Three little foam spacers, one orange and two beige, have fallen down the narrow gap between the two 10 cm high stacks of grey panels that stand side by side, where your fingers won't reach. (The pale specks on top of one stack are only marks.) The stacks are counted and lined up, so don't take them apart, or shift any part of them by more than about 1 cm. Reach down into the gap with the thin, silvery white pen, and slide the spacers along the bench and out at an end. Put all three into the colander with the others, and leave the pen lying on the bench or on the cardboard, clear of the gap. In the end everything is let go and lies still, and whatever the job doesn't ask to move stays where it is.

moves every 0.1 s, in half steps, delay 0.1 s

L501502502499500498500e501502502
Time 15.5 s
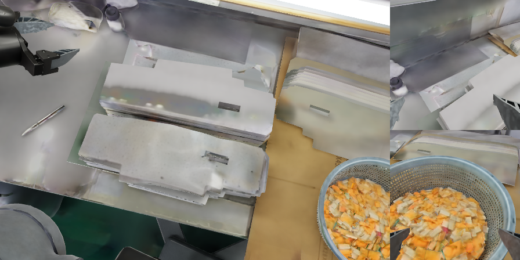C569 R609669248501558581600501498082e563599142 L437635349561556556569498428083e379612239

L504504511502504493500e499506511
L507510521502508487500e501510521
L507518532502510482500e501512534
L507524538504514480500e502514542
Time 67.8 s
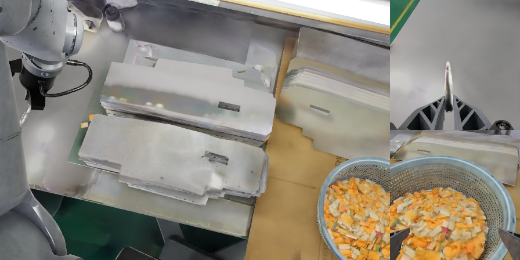C569 R609669248501558581600501498082e563599142 L403678335447583483476505597007e448556308

L446532508495480527493
L446534510495480527493
L446534508495480529493
L468540505497490516493
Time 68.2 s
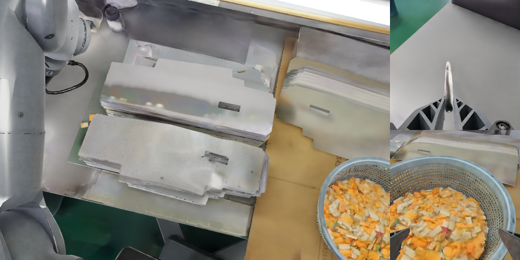C569 R609669248501558581600501498082e563599142 L392684337435570471461501592007e451572315

L490544501
L508542504
L517544507
L519548506
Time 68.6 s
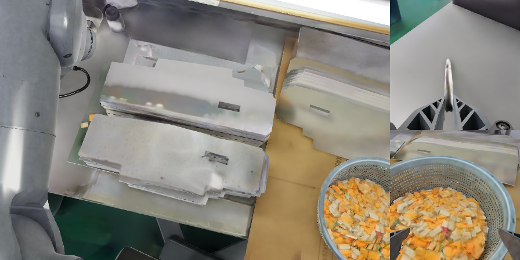C569 R609669248501558581600501498082e563599142 L390692338432567469458500591007e451583317

L516544505
L511530502
L507526502
L506524500
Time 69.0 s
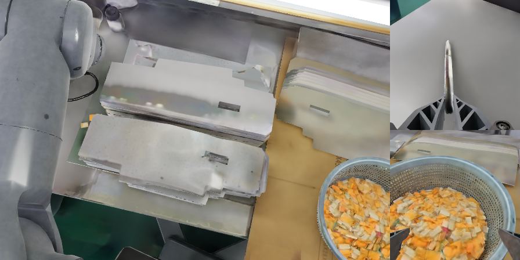C569 R609669248501558581600501498082e563599142 L393699340432567469459500591007e452590318

L504524501e515526499
L504520501e515524499
L501514502
L500508500
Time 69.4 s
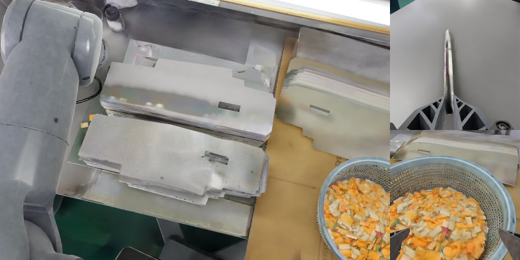C569 R609669248501558581600501498082e563599142 L394703340433567469458500591007e453594318

L502508499
L503510501
L503512501
L502514499
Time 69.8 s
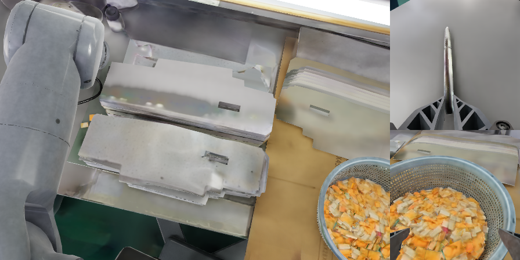C569 R609669248501558581600501498082e563599142 L393704340432567469459500591007e453596318

L502510499
L502506499
hold
hold
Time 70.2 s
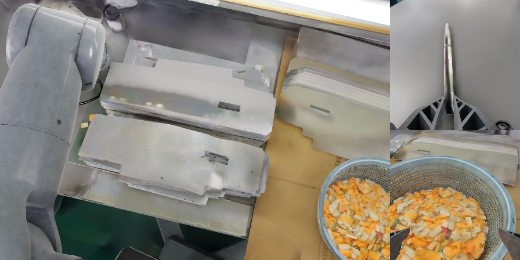C569 R609669248501558581600501498082e563599142 L394706340432567469459500591007e453597318

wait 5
L500500500500500500514
L500500500500500500514
L500500500500500500511
hold
hold
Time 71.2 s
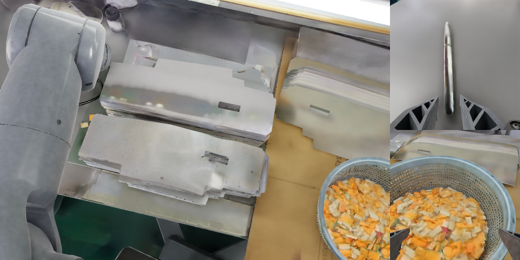C569 R609669248501558581600501498082e563599142 L394706340433567469459500591020e453597318

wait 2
L518470502504504488500
L536440507510508473500
L546448503512506466500
L542472492511506464500
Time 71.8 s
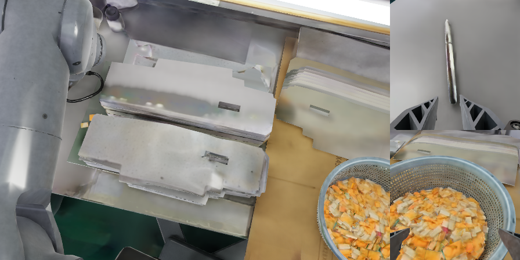C569 R609669248501558581600501498082e563599142 L399700341440576475463501593020e452584317

L538486481509508465500
L540488482509508465500
L540490482512508466500
L538490483512508466500
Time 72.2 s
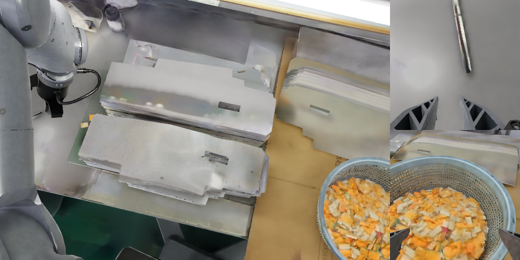C569 R609669248501558581600501498082e563599142 L408697338461591485470503595020e444569314

L540492480509508465500
L539496484510508467500
L539504484510508469500
L537508485508506474500
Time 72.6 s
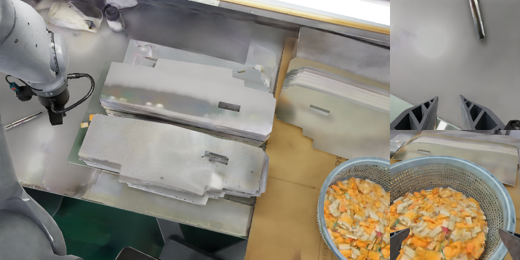C569 R609669248501558581600501498082e563599142 L416697335484599494477502597020e435561310

L533510486505504479500
L527510493505504484500
L519508493504502486500
L515506495502502489500
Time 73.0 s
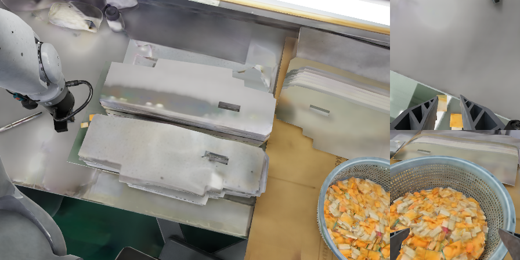C569 R609669248501558581600501498082e563599142 L422699333497600499481501598020e429560308

L511506494502502493500
L509506497502502495500
L509504497502502493500
L511504494500502494500
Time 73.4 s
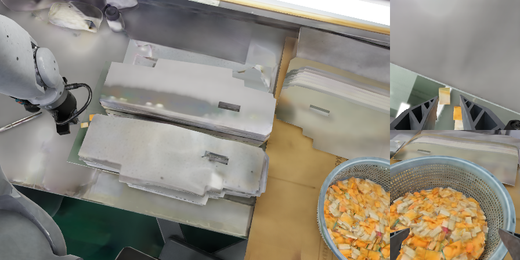C569 R609669248501558581600501498082e563599142 L425700333504600501482500598020e427561308

L509504495501502496500
L509504497502502495500
L505504496
L501502497
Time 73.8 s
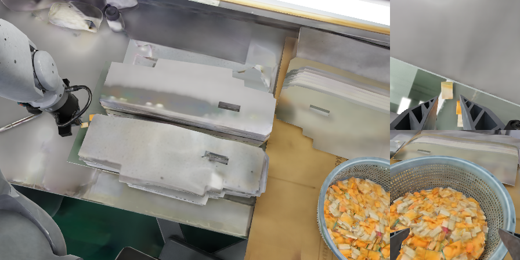C569 R609669248501558581600501498082e563599142 L427701332508600502483499599020e425562307

hold
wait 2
L501504497
L502508499
L500510500
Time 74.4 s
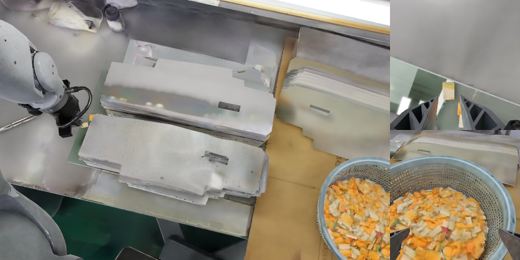C569 R609669248501558581600501498082e563599142 L427701332508600502483500599020e425562308

L500508500
L500508500
L501508502
L501510502
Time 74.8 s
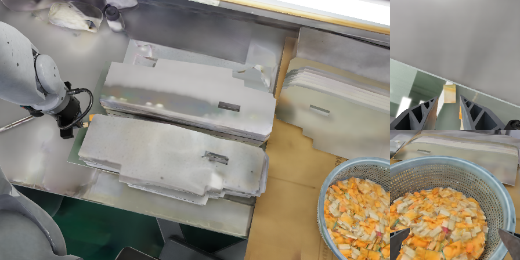C569 R609669248501558581600501498082e563599142 L427703332508600502483500599020e425564308

L500508500
L500508500
L501508502
L501510502
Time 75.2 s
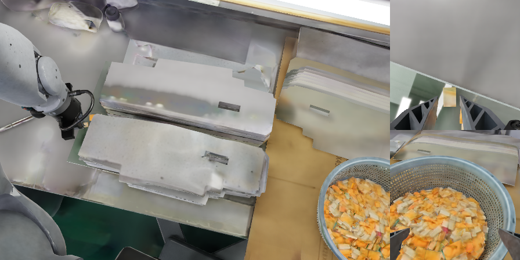C569 R609669248501558581600501498082e563599142 L428705332508600502483500599020e425565309

L500508500
hold
L500500500
hold
L500498500
L500496500
hold
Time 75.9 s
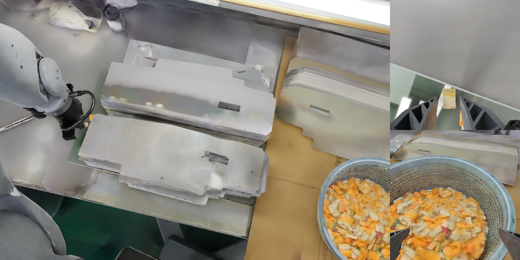C569 R609669248501558581600501498082e563599142 L428705332509600502483500599020e425566309

hold
hold
hold
L497500499500500500480
L500500500500500500480
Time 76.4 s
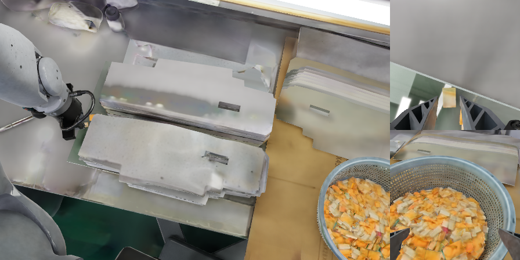C569 R609669248501558581600501498082e563599142 L428705332509600502483500599015e425565309

L500500500500500500490
L500500500500500500490
L500500500500500500490
L496458499
L489414499499500503490
L493394504
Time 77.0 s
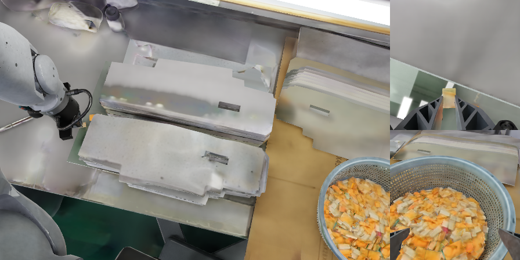C569 R609669248501558581600501498082e563599142 L427702331509600501483501599010e425563308

L497394503503502503490
L525404493502502506490
L550414487500502506490
L564438482
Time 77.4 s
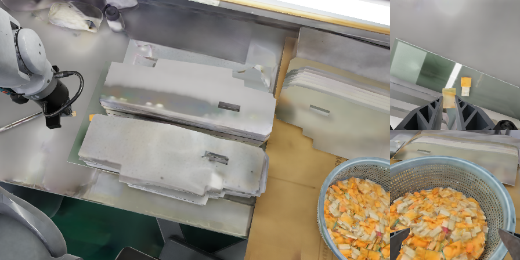C569 R609669248501558581600501498082e563599142 L428682330505600501483500599010e429546298

L564456482501502504490
L559466480499502504490
L560466484499504504490
L561466481499504504490
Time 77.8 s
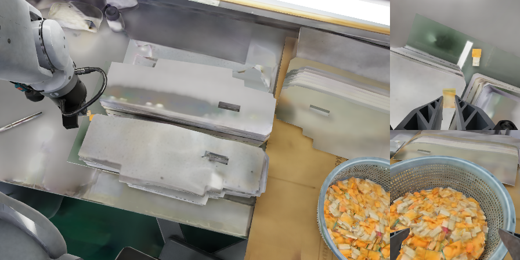C569 R609669248501558581600501498082e563599142 L442671325502600500484500599010e437536290

L559468482501504504490
L559468482501502504490
L561468481499502504490
L555470483
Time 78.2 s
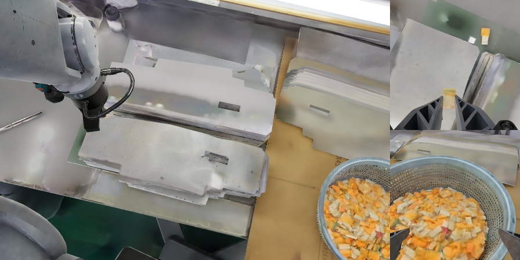C569 R609669248501558581600501498082e563599142 L454664321499600500484500599010e443531284

L535480490501504502490
L527484493501502504490
L528484490
L529484492
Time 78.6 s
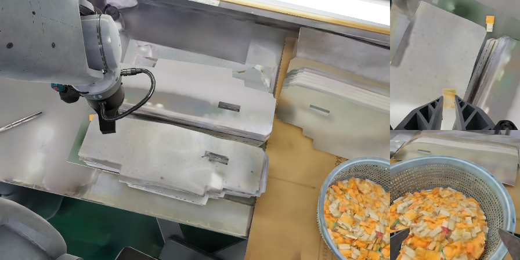C569 R609669248501558581600501498082e563599142 L461660319497600500485499599010e447529280

L523488492499502503490
L519490493
L516492499
L513494500
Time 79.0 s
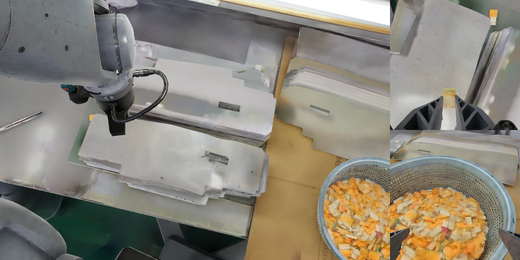C569 R609669248501558581600501498082e563599142 L465658317495600499486500599010e449528278

L510494499
L510494499
L510494499
L509494497
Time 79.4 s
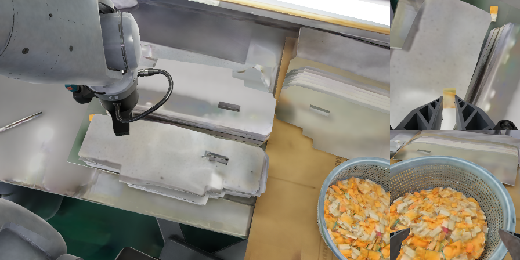C569 R609669248501558581600501498082e563599142 L467657317495600499486500599010e450528277

L508496499
L504498499
hold
hold
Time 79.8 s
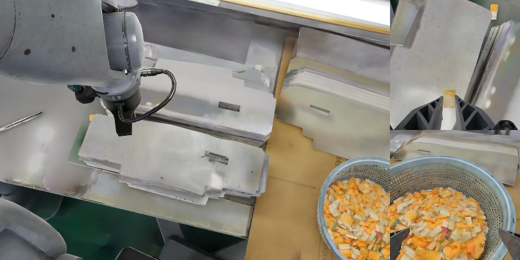C569 R609669248501558581600501498082e563599142 L468656317495600500486500599010e450527277

hold
L506502506501502502490e508502504
L527506523507504502490e517508513
L556514546515508501490e530516526
L588520559519510500490e545526538
L622528560522512497490e557536548
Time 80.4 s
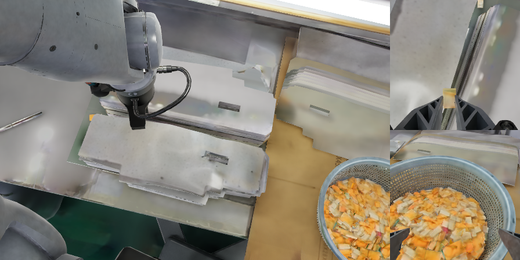C569 R609669248501558581600501498082e563599142 L476658323495600508489492599010e455530280

L657536550523516494490e565548554
L686544525520516489490e571562558
L711548493515512482490e575574557
L721546460509508478490e575584552
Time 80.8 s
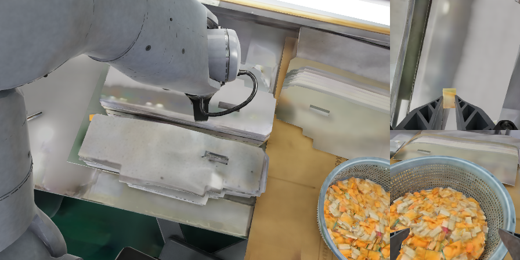C569 R609669248501558581600501498082e563599142 L510665333502597525496475597010e468540290

L722540426502504476490e573592545
L710532398493498475490e569598535
L690520377485494475490e564600527
L663508372480488479490e555600519
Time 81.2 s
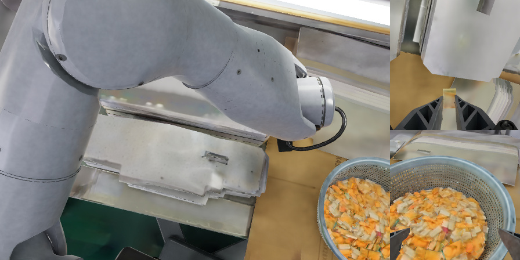C569 R609669248501558581600501498082e563599142 L553671318518595527492474596010e482558299

L635500375475484483490e548596511
L607494387472484486490e541588503
L581492404471484491490e533576497
L558492423475486496490e526562495
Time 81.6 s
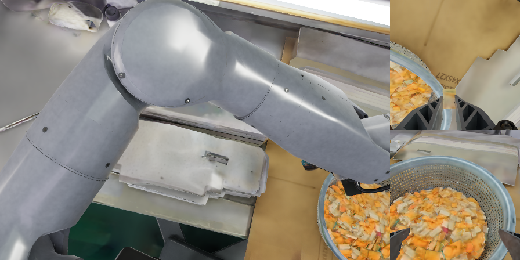C569 R609669248501558581600501498082e563599142 L578670295525596514479491597010e491576301

L538492445480490498490e517546494
L522496467487494498490e509528497
L509498489495496498490e502512499
hold
